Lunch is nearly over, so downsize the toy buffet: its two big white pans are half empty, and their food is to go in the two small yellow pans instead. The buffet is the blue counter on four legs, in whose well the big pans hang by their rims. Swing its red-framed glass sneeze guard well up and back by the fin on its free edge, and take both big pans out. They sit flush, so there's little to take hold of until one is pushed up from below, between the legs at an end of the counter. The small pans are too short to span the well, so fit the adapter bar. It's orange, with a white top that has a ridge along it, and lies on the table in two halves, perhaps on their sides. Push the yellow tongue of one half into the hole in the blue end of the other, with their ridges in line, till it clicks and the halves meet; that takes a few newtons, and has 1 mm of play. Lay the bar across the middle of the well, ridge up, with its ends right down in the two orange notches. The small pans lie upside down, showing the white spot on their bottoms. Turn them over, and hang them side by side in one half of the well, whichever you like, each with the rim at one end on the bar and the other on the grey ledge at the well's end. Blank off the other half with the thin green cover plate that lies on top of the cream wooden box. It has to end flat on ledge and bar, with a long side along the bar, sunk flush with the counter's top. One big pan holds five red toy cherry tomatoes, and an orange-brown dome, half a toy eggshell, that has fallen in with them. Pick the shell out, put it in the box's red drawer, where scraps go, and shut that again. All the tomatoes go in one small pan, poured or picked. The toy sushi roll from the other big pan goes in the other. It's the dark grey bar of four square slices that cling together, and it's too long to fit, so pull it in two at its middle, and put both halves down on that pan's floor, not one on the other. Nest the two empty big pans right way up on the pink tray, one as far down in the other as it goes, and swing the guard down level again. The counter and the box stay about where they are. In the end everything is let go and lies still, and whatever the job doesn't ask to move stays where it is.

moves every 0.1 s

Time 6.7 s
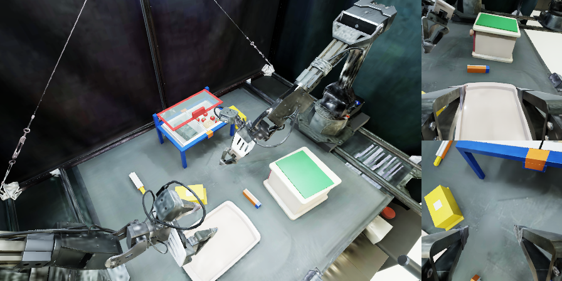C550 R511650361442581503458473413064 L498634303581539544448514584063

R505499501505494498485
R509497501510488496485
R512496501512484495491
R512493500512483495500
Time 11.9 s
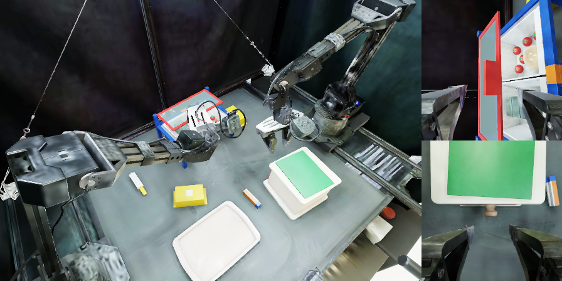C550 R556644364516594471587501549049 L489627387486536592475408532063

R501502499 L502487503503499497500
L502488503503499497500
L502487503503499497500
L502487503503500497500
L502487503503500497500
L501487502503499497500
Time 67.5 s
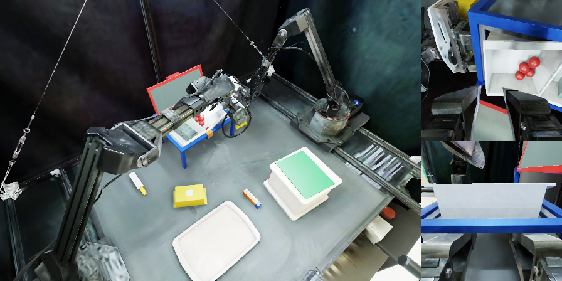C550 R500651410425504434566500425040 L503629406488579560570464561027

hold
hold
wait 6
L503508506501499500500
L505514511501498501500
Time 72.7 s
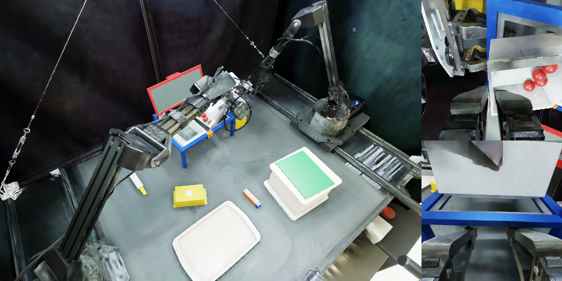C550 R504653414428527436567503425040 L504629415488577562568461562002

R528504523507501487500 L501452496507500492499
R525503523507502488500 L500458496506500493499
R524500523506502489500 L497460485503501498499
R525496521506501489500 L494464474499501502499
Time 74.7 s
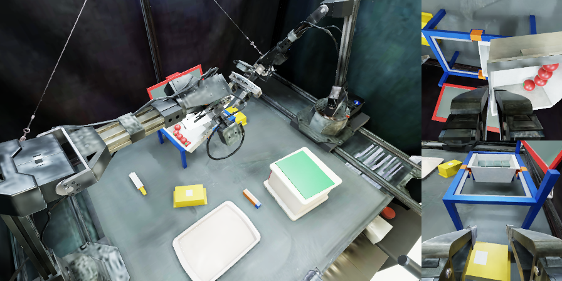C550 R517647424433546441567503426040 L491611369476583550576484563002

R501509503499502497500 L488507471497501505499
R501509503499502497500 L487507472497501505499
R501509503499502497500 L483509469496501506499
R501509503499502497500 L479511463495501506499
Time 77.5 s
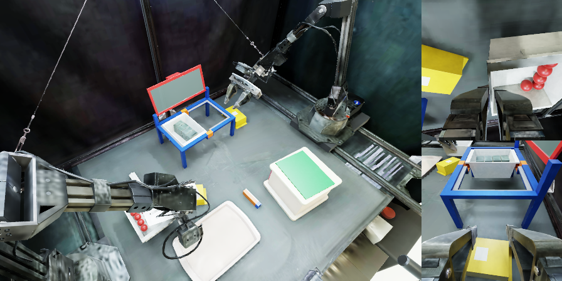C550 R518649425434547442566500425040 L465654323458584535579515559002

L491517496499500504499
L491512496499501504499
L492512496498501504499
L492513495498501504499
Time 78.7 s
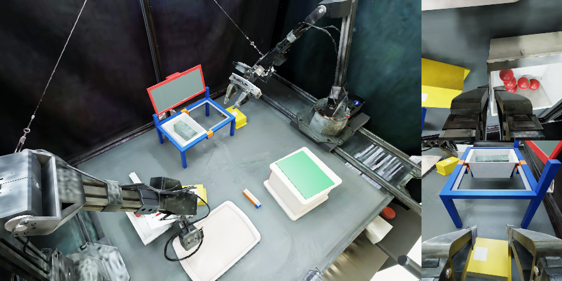C550 R518649425434547442566500425040 L465659324458583535579515559002

L491506495498500504499
L491506495498500504499
L491506495498500504499
L491506495498500504499
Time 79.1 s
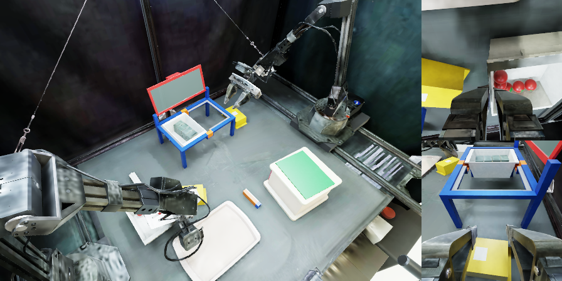C550 R518649425434547442566500425040 L465659324458583535579515559002

L491506495498500504499
L491506495498500504499
L491506495498500504499
L491506495498500504499
L491506495498500504499
L491506495498500504499
L491506495498500504499
L491506495498500504499
L491506495498501504499
L491506495498501504499
L491506495498500504499
L491506495498500504499
L491506495498500504499
L491506495498500504499
L491506495498500504499
L492505496499500503499
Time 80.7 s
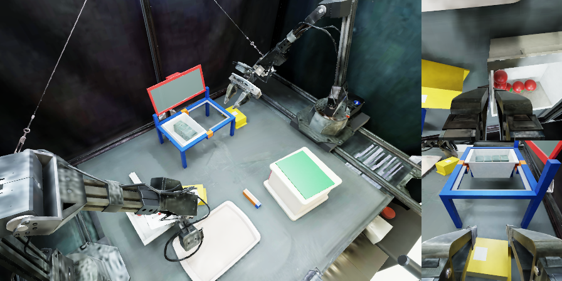C550 R518649425434547442566500425040 L465659324457583535579516559002

L492505496499500503499
L493502496498500503499
L492499496498500503499
L492500496498500503515
L493500497499500502515
L494501498499500502511
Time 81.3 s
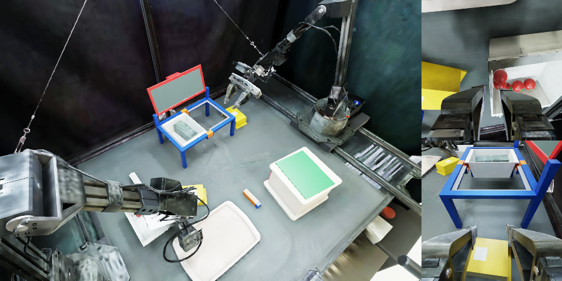C550 R518649425434547442566500425040 L464659323456583534579517559015

L495500498
L495500498
L495500498
L495501498
L496501499
L503486493
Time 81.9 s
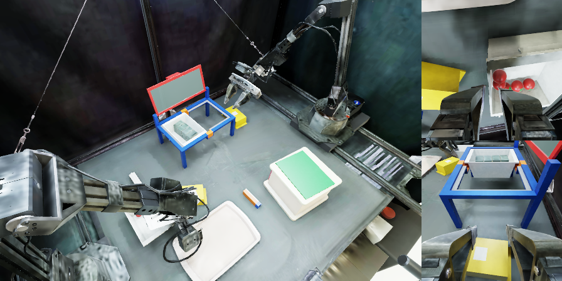C550 R518649425434547442566500425040 L464659323456583534578518560016

L511473487
L518462503500501500509
L521459521499501499509
L518459540499498499505
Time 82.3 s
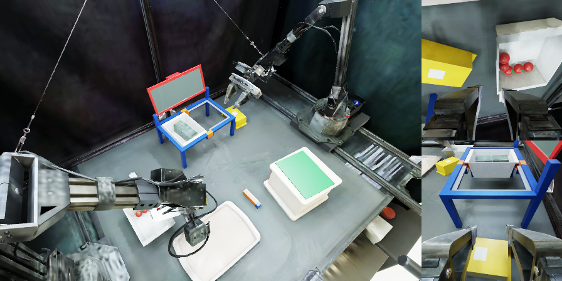C550 R518649425434547442566500425040 L470647325456583533579518558024

L516460550499497499500
L514470548499497499500
L512480543499497500500
L512485539499498500500
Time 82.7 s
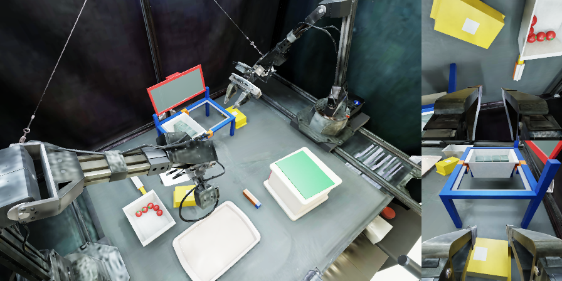C550 R518649425434547442566500425040 L475636341457584531578518560024

L509490527
L509494528499499500500
L511497532498499500500
L512497539
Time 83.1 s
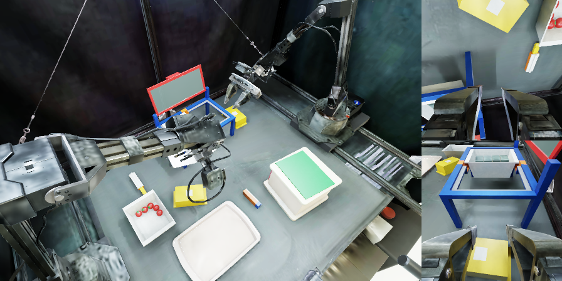C550 R518649425434547442566500425040 L479634352457585530577518561024

L507498530
L508499530499498500500
L511500533
L512499539499498499500
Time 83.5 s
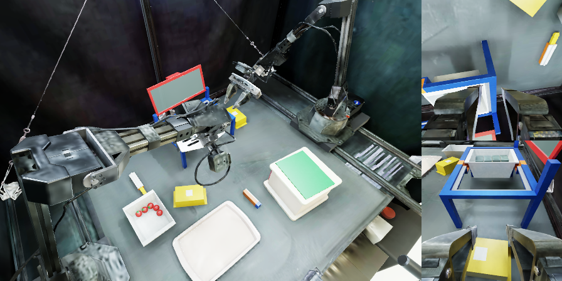C550 R518649425434547442566500425040 L483634363457586528576518562024

L507499530
L507498530
L511498533
L512498539499499499500
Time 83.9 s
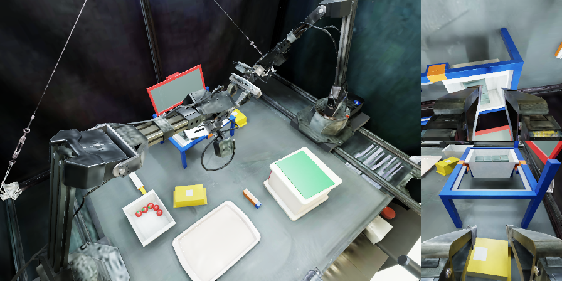C550 R518649425434547442566500425040 L486634374457586527576518562024

L508498529
L507497529
L509496529500499499500
L509496529
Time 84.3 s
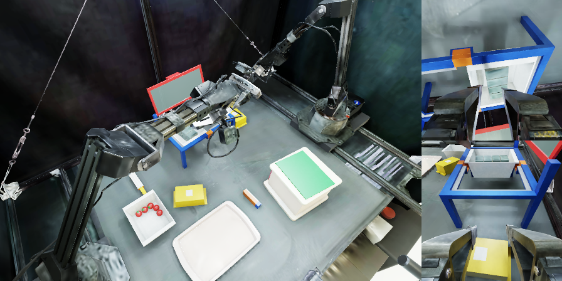C550 R518649425434547442566500425040 L490635385458587525575518563024

L506496525
L504496517
L501498512500499500500
L498501511
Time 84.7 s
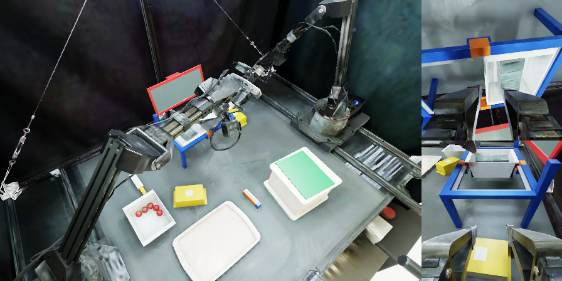C550 R518649425434547442566500425040 L491636391457587525575518564024

L497502510
L496501509
L497501509
L498500508
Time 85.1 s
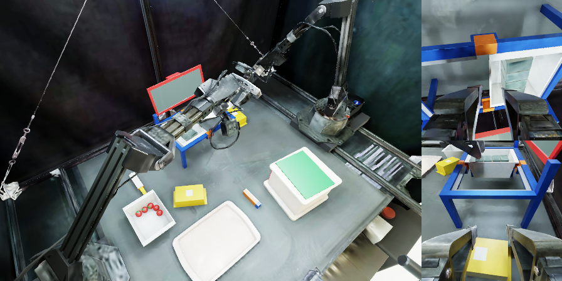C550 R518649425434547442566500425040 L491638393457587524574519564024

L498500508
L497499507
L497497504
L498495503
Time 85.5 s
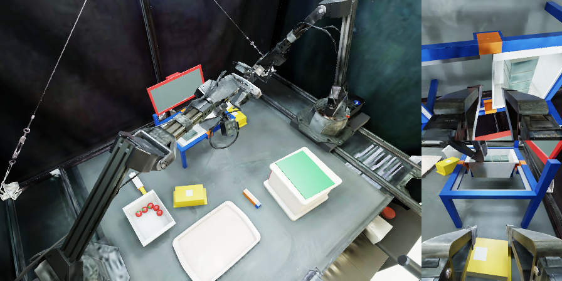C550 R518649425434547442566500425040 L490639395457587524574519564024

L499494502
L499494502
L498495502
L498494502
L498494502
L498494502
L498494502
L498494502
L498494502
L498494502
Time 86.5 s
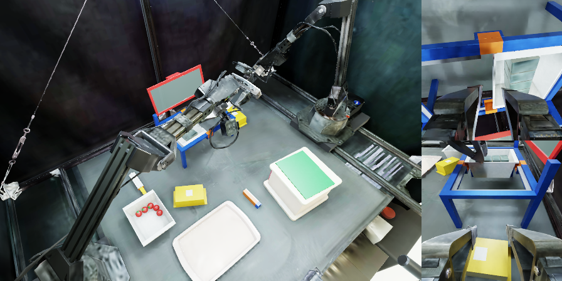C550 R518649425434547442566500425040 L490639395457587524574519564024

L499495501
L498494501
L498494501
L498494501
L497494501
L498494501
L498494501
L499494501
L498494502
L498494502
L498494502
L499494501
L499495501
L500495501
L500495500
L496501503
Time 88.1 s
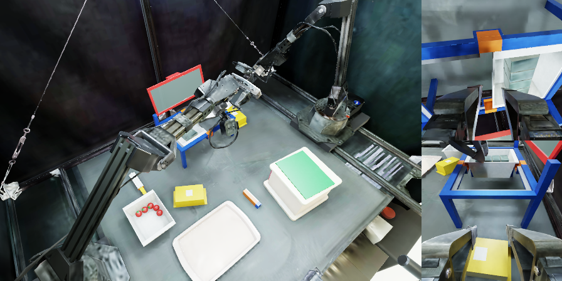C550 R518649425434547442566500425040 L490639395457587524574519564024

L493508505
L491510505
L493505504
L495501502
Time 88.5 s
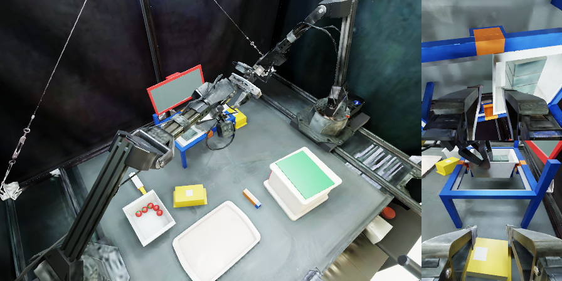C550 R518649425434547442566500425040 L488644397457587524575520564024

L496502501
L496502501
L496501502
L496500502
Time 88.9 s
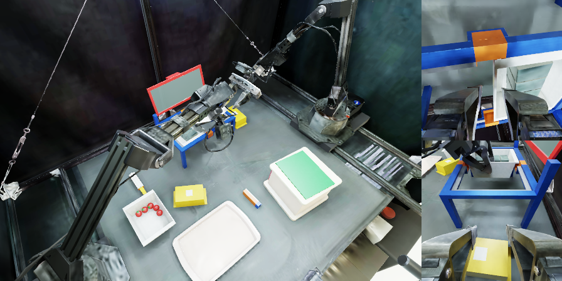C550 R518649425434547442566500425040 L487647397457587524575520563024

L496500502
L497499501
L498496501
L498495500
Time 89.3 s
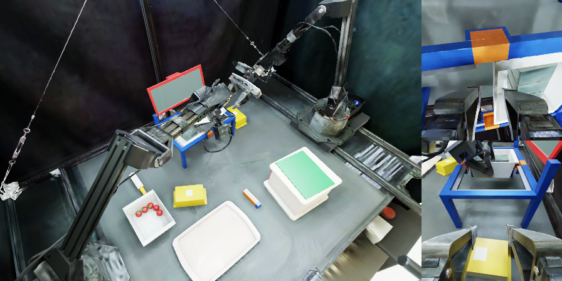C550 R518649425434547442566500425040 L486648398457587524575520563024

L499495499
L499494499
L499493500
L499493500
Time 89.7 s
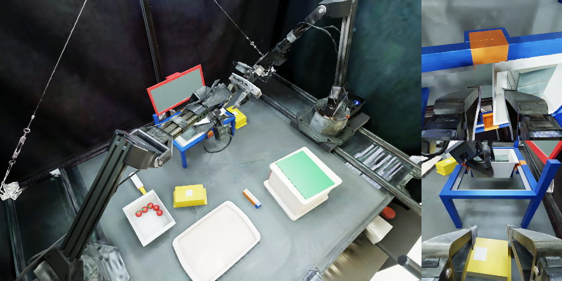C550 R518649425434547442566500425040 L486648398457587524575519564024

L500494500
L500496500
L500497500
hold
hold
